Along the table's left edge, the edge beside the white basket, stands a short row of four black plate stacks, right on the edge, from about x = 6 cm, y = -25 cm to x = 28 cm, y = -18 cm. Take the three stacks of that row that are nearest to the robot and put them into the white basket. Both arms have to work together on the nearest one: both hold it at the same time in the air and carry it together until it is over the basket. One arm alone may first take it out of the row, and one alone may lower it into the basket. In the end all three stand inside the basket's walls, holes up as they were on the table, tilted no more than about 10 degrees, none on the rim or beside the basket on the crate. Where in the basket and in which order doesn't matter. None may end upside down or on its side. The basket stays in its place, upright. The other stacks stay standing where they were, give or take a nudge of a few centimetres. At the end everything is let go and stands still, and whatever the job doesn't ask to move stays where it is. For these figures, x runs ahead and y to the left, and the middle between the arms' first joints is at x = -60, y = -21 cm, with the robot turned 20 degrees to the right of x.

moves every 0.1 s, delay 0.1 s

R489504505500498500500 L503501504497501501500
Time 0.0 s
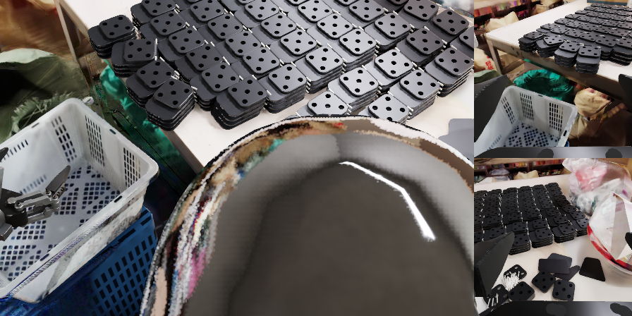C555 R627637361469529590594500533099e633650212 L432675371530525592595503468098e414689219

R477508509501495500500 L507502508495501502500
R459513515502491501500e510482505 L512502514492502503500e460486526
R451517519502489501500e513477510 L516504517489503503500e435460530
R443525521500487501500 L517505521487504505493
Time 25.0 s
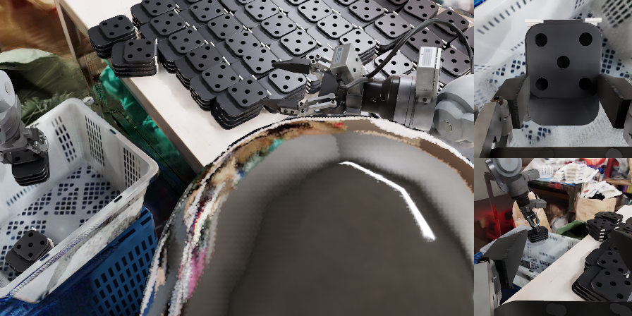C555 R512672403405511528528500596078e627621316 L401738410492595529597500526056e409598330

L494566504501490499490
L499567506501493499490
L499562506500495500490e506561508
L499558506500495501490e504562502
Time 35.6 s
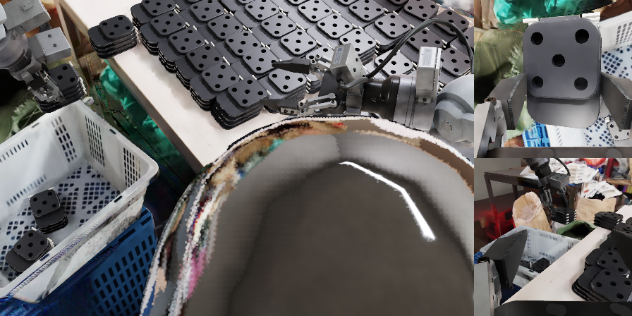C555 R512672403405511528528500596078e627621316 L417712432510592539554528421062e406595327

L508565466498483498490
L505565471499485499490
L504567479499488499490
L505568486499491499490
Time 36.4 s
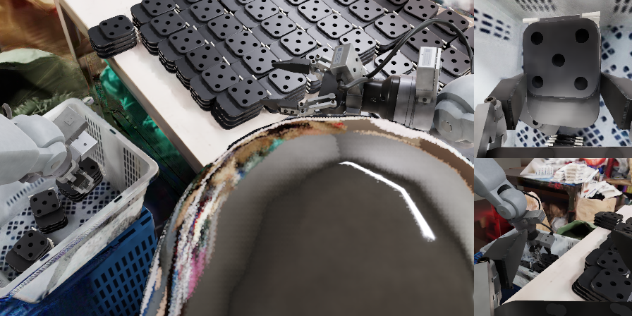C555 R512672403405511528528500596078e627621316 L418765418499592538578525443062e407625334

L500546505
L501535505
L501523506
L502518504
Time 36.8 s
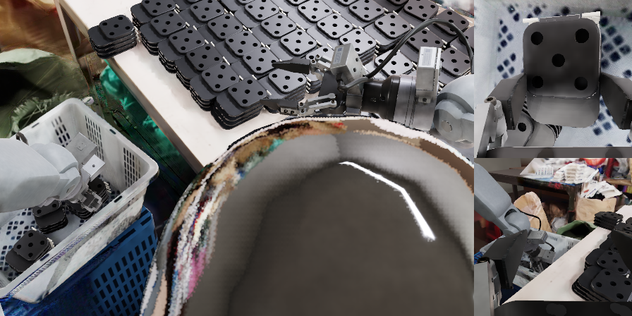C555 R512672403405511528528500596078e627621316 L418783418497592539580526445062e413640337

L502511503
L503507502e511504505
L504503502500499500517e509500505
L503501501500500500517
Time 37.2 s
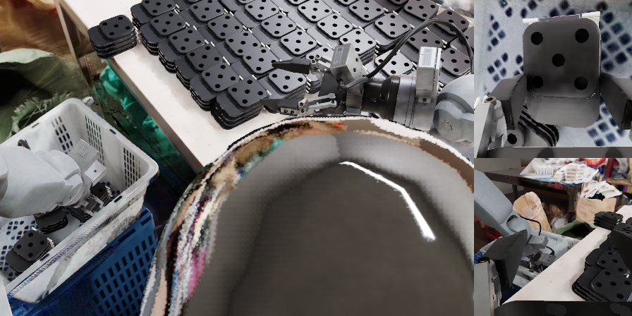C555 R512672403405511528528500596078e627621316 L418787419497592539580526446062e416644338

L503500500500500500515
L502501500500500500505
L502501499
L503501499
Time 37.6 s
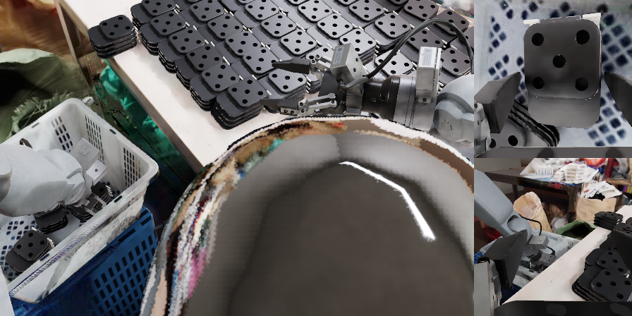C555 R512672403405511528528500596078e627621316 L418787419497592539580526446077e417644338

L503501499
L502501499
L502501499
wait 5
L500487500
L500473500
L496453501
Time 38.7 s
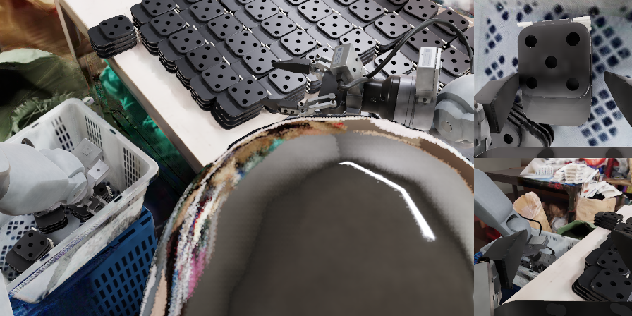C555 R512672403405511528528500596078e627621316 L420784419497592539580526446077e415641338

L494443497
L492436491
L490435485
L486436481
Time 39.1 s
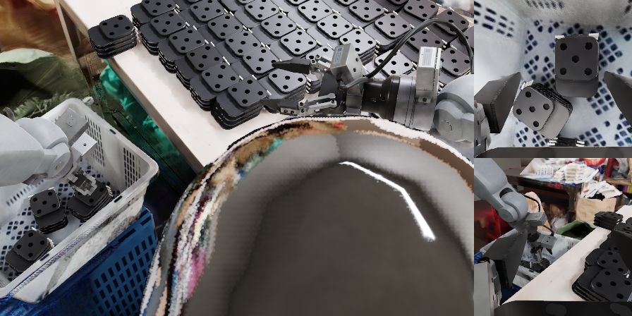C555 R512672403405511528528500596078e627621316 L416761418496592539580526446077e406622334

L486437481
L488440482
L489443484
L492457487
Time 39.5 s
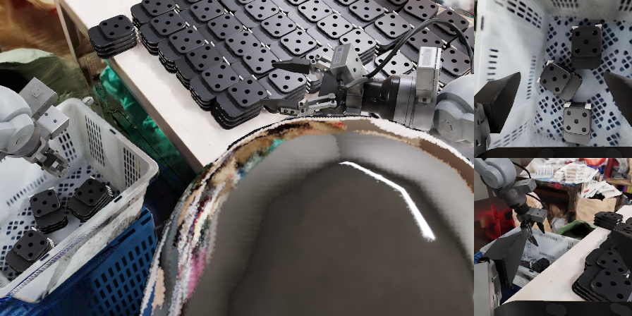C555 R512672403405511528528500596078e627621316 L410735411496592539580526446077e396604321

L493469491
L496486493
L498495497
L499501497
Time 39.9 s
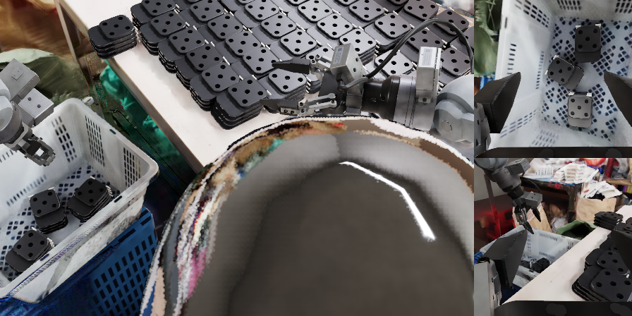C555 R512672403405511528528500596078e627621316 L408724409497592539580526446077e392597314

L498501499
L497500499
L497500499
L498500500
hold
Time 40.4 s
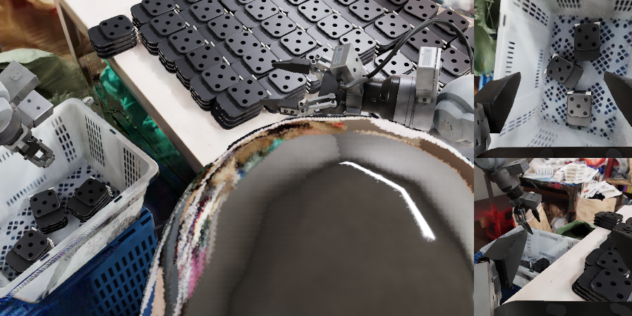C555 R512672403405511528528500596078e627621316 L408725408497592539580526446077e392597314

hold
hold
hold
hold
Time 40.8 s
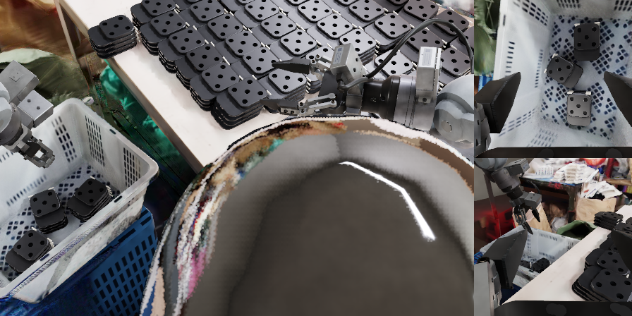C555 R512672403405511528528500596078e627621316 L408725408497592539580526446077e392597314

hold
hold
hold
hold
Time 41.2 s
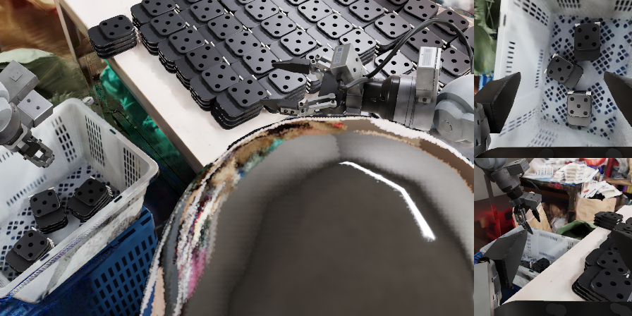C555 R512672403405511528528500596078e627621316 L408725408497592539580526446077e392597314

hold
hold
hold
hold
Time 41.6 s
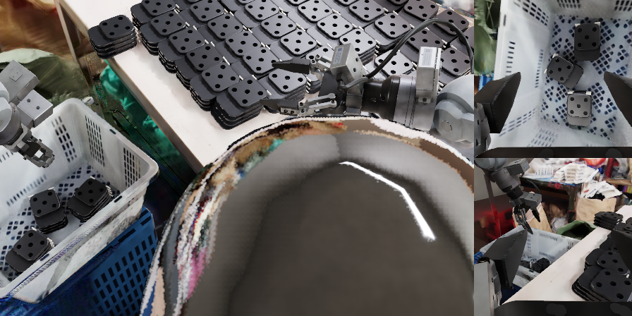C555 R512672403405511528528500596078e627621316 L408725408497592539580526446077e392597314

done
